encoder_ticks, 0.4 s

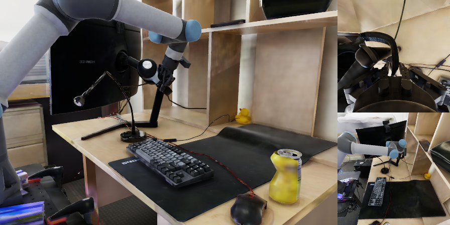R joints -178 -48 58 -96 -61 9, 744 279 223, -9 47 -88, -16 -87 -46, 30. Camera -11 -691 344, 62 75 -20, 77 -64 -1
23,1502,2712,957,1349,2149,30

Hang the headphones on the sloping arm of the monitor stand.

-7,1487,2638,1059,1346,2118,30
